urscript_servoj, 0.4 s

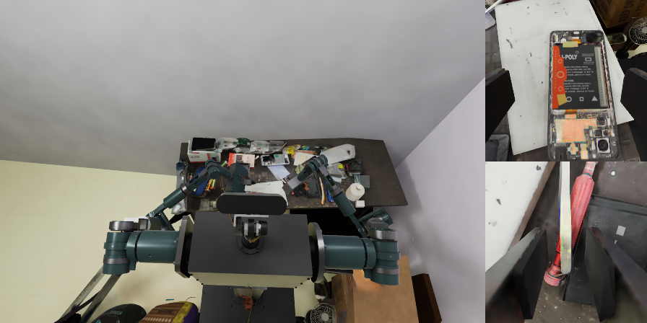R joints -67 69 58 -105 32 100 -1, 430 -219 32, 15 13 -98, 62 -78 0, 24. L joints -108 -89 143 -103 -40 79 37, 384 -8 85, -6 -66 -75, -99 11 -2, 72. Camera -182 5 1274, 52 3 -85, 3 -100 -1
servoj([-1.1675, 1.1977, 1.0187, -1.8256, 0.5626, 1.7483, -0.0244]) # right
rq_move(177) # right
servoj([-1.8773, -1.5514, 2.4908, -1.7946, -0.7032, 1.3707, 0.6447]) # left
rq_move(24) # left

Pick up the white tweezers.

rq_move(178) # right
servoj([-2.1364, -1.6075, 2.4091, -1.5885, -0.8251, 1.5213, 0.7121]) # left
rq_move(26) # left
